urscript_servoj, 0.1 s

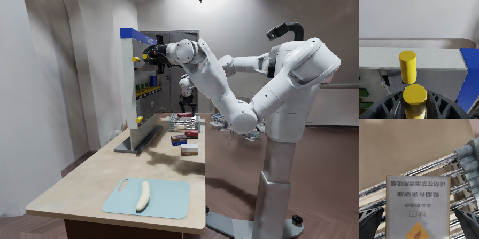R joints 1 -50 -47 -35 -146 -8 -68, 494 -496 100, -6 -18 -98, -95 32 0, 74. L joints 49 -96 -98 -104 -112 25 62, 610 91 497, 87 -50 0, 0 0 100, 20. Camera 317 903 447, 17 -95 -27, -98 -17 0
servoj([0.0186, -0.8808, -0.8286, -0.6045, -2.5536, -0.1383, -1.1795]) # right
rq_move(41) # right
servoj([0.8517, -1.6807, -1.7076, -1.8226, -1.9568, 0.4435, 1.0855]) # left
rq_move(197) # left

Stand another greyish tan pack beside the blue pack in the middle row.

servoj([0.0126, -0.8845, -0.8240, -0.5887, -2.5464, -0.1242, -1.1836]) # right
rq_move(59) # right
rq_move(208) # left
